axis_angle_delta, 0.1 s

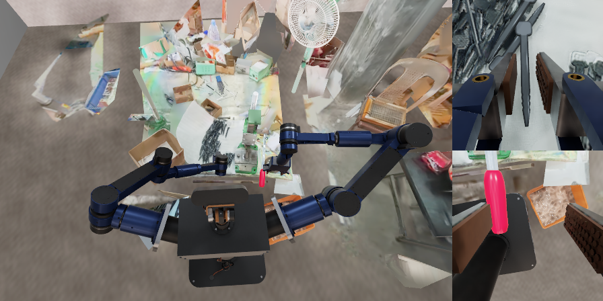R 233 -264 376, 11 -2 -99, -19 -98 0, 62. L 519 18 31, 69 4 -72, 6 -100 0, 17. Camera -186 -16 1457, 46 -1 -89, -5 -100 -1

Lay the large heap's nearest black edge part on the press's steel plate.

right position: 0.0 0.0 0.0; gripper: 6.3
left position: 0.0 0.1 -0.2; rotation: 0.77 0.49 0.41 0.1; gripper: 1.7
